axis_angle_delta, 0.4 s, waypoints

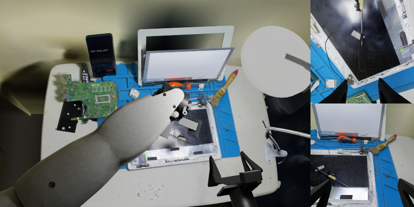R 444 -250 130, 93 -1 -36, 0 -100 1, 89. L 572 -72 113, -1 0 -100, -88 48 1, 41. Camera 442 53 834, 24 -17 -95, -15 -98 14

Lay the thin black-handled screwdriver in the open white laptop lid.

done
